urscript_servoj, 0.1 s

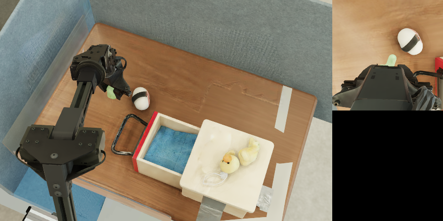R joints 23 25 4 -4 56 30, 350 145 78, 6 1 -100, -8 -100 -1, 29. Camera 7 -155 871, 40 20 -90, 45 -89 0
servoj([0.4019, 0.4324, 0.0706, -0.0688, 0.9738, 0.5241])
rq_move(109)

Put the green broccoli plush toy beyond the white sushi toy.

servoj([0.3450, 0.5200, -0.0672, -0.0601, 1.0223, 0.4655])
rq_move(255)
